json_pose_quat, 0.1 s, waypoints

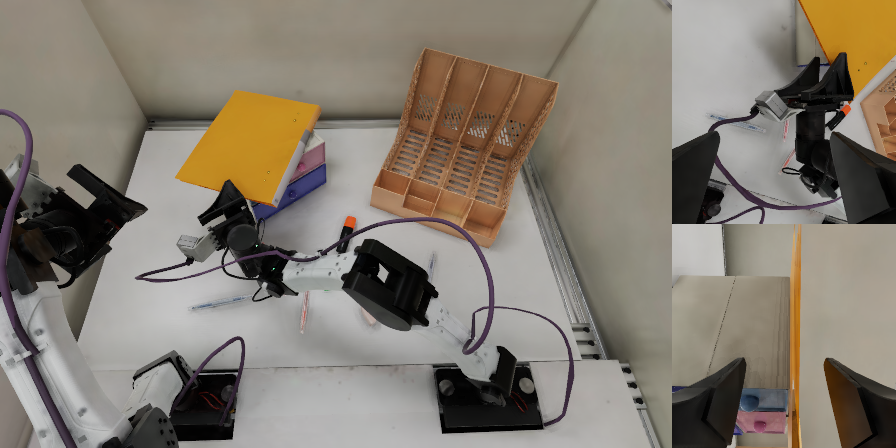R 388 231 158, 83 55 -3, 2 2 100, 65. L 213 352 324, 74 4 -67, 48 -72 50, 93. Camera -109 11 856, 52 -2 -86, -2 -100 1
{"right": {"position": [0.388, 0.231, 0.158], "rotation": [0.331, 0.336, 0.634, 0.613], "gripper": 0.065}, "left": {"position": [0.213, 0.352, 0.324], "rotation": [0.137, 0.844, 0.349, 0.384], "gripper": 0.093}}

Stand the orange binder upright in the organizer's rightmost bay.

{"right": {"position": [0.399, 0.237, 0.169], "rotation": [0.332, 0.336, 0.621, 0.625], "gripper": 0.064}, "left": {"position": [0.212, 0.350, 0.327], "rotation": [0.139, 0.843, 0.347, 0.387]}}
